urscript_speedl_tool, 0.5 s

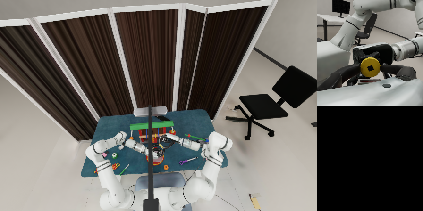R -8 831 393, -75 12 -65, -66 -22 71, 33, tips 1 102 113, -9 128 137, -14 82 80, -29 82 69, -48 84 66. L -13 891 410, 62 36 70, 68 21 -71, 42, tips -4 93 116, 13 128 139, 14 82 76, 29 81 63, 47 85 58. Camera 1255, -3 73 69, 100 4 0

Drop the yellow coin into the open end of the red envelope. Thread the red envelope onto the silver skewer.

speedl(in_tool([-0.017, 0.000, -0.001, 0.00, 0.00, 0.00]), a=5) # right
rq_move(255) # right
set_thumb([0.000, 0.000, 0.000]) # right
set_index([0.000, 0.000, 0.000]) # right
set_middle([0.000, 0.000, 0.000]) # right
set_ring([0.000, 0.000, 0.000]) # right
set_little([0.000, 0.000, 0.000]) # right
speedl(in_tool([0.000, 0.000, 0.000, 0.00, 0.00, 0.00]), a=5) # left
rq_move(255) # left
set_thumb([0.000, 0.000, 0.000]) # left
set_index([0.000, 0.000, 0.000]) # left
set_middle([0.000, 0.000, 0.000]) # left
set_ring([0.000, 0.000, 0.000]) # left
set_little([0.000, 0.000, 0.000]) # left
